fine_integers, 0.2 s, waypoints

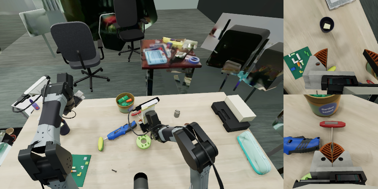R 458 -33 40, 70 35 -62, 45 -89 1, 4. L 414 353 241, 33 33 -88, 85 -51 13, 107. Camera -69 -7 831, 70 -3 -71, -6 -100 -1
45759,-3285,3992,-25874,-6251,-12560,359,41362,35300,24093,-25319,-14916,-7116,10749

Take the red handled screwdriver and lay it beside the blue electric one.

44838,-4264,2510,-26152,-6178,-12182,0,41366,35295,24082,-25320,-14914,-7115,10832
